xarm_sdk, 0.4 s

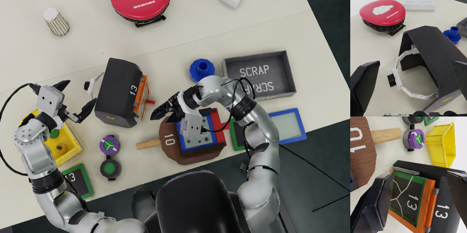R 269 2 163, -10 76 -65, 15 65 74, 56. L 379 182 223, 59 -72 -37, -77 -64 1, 82. Camera 81 20 955, 23 -7 -97, -28 -96 0
right.set_servo_cartesian([268.8, 2.4, 162.6, 131.1, -10.2, 178.4])
right.set_gripper_position(587)
left.set_servo_cartesian([378.8, 182.3, 223.1, 177.7, -68.1, -48.1])
left.set_gripper_position(850)

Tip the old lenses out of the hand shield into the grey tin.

right.set_servo_cartesian([251.5, 16.6, 156.3, 138.4, -0.9, 193.2])
right.set_gripper_position(580)
